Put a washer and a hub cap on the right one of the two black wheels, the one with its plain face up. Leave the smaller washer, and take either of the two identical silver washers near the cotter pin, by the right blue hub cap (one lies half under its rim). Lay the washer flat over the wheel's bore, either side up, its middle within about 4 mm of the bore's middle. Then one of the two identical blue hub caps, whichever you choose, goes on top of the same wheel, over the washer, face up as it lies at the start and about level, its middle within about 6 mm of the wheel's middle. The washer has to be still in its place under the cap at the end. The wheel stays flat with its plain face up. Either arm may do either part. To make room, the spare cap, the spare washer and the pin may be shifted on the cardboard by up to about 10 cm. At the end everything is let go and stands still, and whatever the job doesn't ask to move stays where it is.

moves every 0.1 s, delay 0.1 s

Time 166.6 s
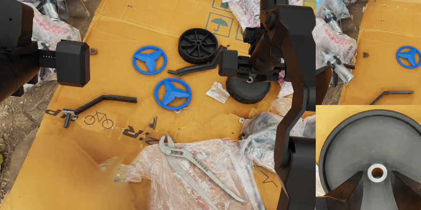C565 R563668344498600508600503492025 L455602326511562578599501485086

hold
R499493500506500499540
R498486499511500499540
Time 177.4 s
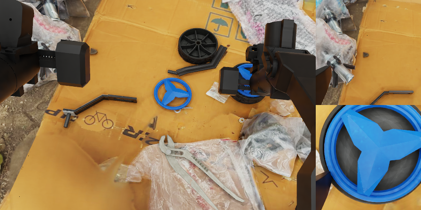C565 R563668337500594534600502493083 L455602326511562577599501485086

R500501500500500500514
hold
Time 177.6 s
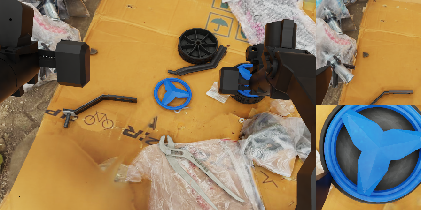C565 R563668337500594534600502493084 L455602326511562577599501485086

hold
hold
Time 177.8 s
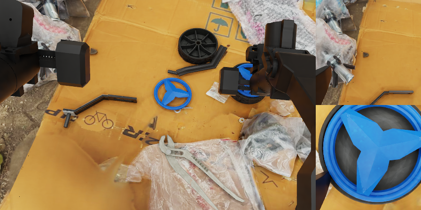C565 R563668337500594534600502493086 L455602326511562577599501485086

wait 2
R500500499495500501500
R500500498490500501500
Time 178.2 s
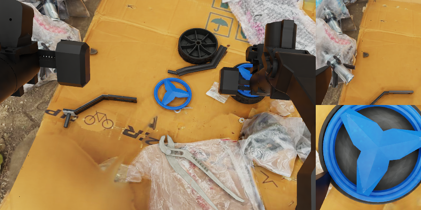C565 R563668338500594534600502493086 L455602326511562577599501485086

R500499499488500501500
R500499499488500501500
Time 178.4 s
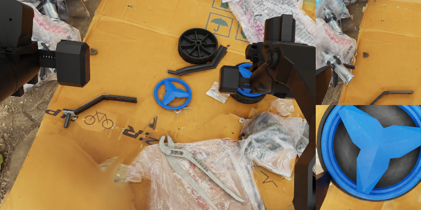C565 R563668337499597524600503493086 L455602326511562577599501485086

R499497497493500501500
R500494496
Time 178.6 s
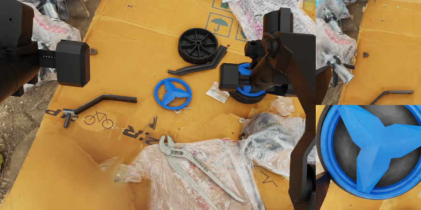C565 R563668336498598518600503492086 L455602326511562577599501485086

R500483493
R499473491
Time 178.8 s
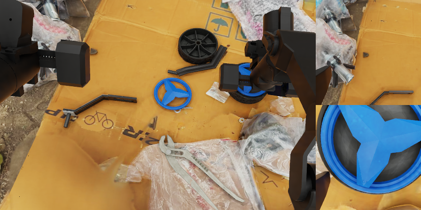C565 R562667335498599517600503492086 L455602326511562577599501485086

R499462488
R499458486
